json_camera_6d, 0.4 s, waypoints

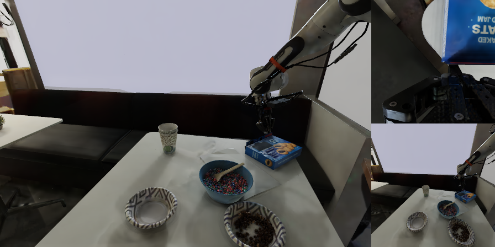R 426 64 927, 21 97 10, -84 23 -50, 0. Camera 466, -2 -92 -39
{"arm": {"position": [0.426, 0.064, 0.927], "rotation": [0.509, -0.018, -0.861, -0.836, 0.231, -0.498], "gripper": 0.000}}

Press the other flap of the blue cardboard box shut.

{"arm": {"position": [0.421, 0.027, 0.922], "rotation": [0.488, -0.019, -0.872, -0.850, 0.218, -0.480], "gripper": 0.000}}
